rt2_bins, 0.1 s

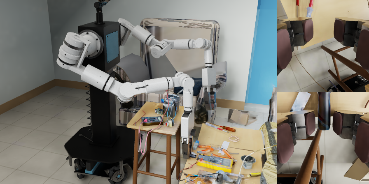R 632 -278 10, 4 2 -100, -14 -99 -2, 40. L 732 144 140, 14 -33 -93, -38 -89 26, 45. Base. Camera 763 -1814 956, -25 90 -34, 96 27 0

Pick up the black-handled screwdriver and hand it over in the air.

0 128 128 128 128 128 128 163 128 128 128 128 128 128 143 128 128 128
